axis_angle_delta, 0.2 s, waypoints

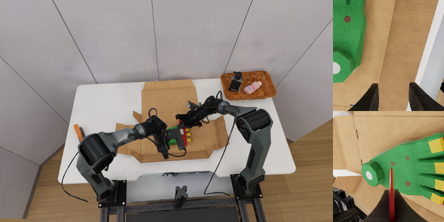R 276 -39 107, -14 66 -74, 1 -75 -66, 2. L 171 47 117, -7 -7 -99, -97 -24 8, 33. Camera -147 23 1051, 48 0 -88, -4 -100 -2

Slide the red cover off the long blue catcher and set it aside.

right position: 1.1 -0.3 -0.4; rotation: -0.29 -0.83 -0.48 1.8; gripper: 0.0
left position: 0.8 -1.0 1.3; rotation: -0.47 0.36 0.81 12.5; gripper: 3.4
